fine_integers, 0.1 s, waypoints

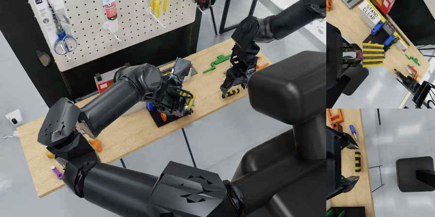R 441 -253 146, 0 0 -100, 7 100 0, 85. L 393 45 258, 20 -30 -93, -76 -65 5, 20. Camera -75 335 1080, 50 -26 -83, -45 -89 0
44139,-25279,14575,-1118,-31376,-4,8489,39260,4488,25824,26546,-12037,4581,2003

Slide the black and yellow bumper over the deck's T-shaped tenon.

44185,-25624,12253,-1035,-31404,-33,9203,39222,4497,25787,26545,-12014,4568,0
